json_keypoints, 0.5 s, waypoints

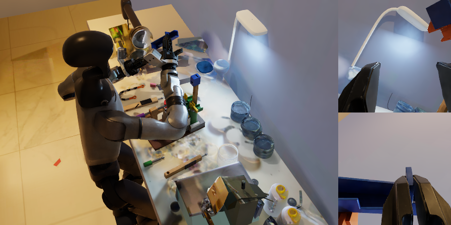R 279 160 326, 24 85 46, 45 -52 73, 5. L 228 234 188, 88 -17 45, -40 -79 47, 47. Camera -43 -771 1028, 22 63 -75, 94 -33 0
{"right": {"points": [249.6, 58.1, 270.7, 273.0, 167.0, 317.1, 284.2, 154.0, 335.2]}, "left": {"points": [122.6, 255.3, 133.9, 214.7, 208.0, 203.2, 241.1, 260.7, 171.9]}}

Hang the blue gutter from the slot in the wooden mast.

{"right": {"points": [249.4, 58.2, 270.6, 273.9, 165.8, 318.9, 282.9, 155.4, 333.4]}, "left": {"points": [153.6, 232.6, 122.3, 209.0, 202.1, 229.5, 256.2, 230.4, 192.8]}}
